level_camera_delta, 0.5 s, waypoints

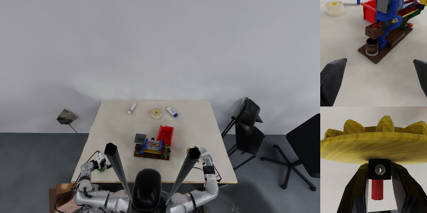R 255 946 356, -6 95 31, -38 -30 88, 22. L -302 893 320, 78 32 53, 57 -2 -82, 81. Camera 1061, 1 76 65, 100 -1 0

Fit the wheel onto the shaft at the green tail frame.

R412503521492521566478 L500500500500500500501
